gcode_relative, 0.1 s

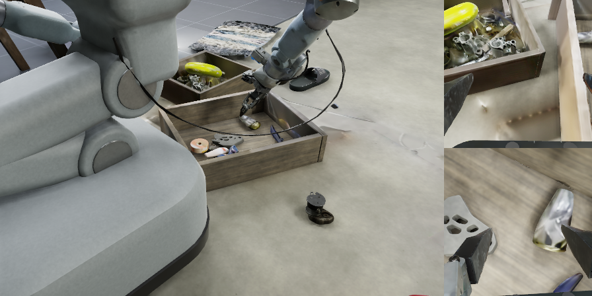R 450 29 106, -5 47 -88, 99 16 2, 72. L 302 325 224, 79 -22 -57, -26 -97 1, 101. Camera -429 -732 775, 57 58 -59, 71 -70 0

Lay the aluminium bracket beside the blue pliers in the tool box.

T1 G91 G1 X-7.7 Y-1.4 Z1.4 A-0.7 B-0.4 C3.8 S75.6
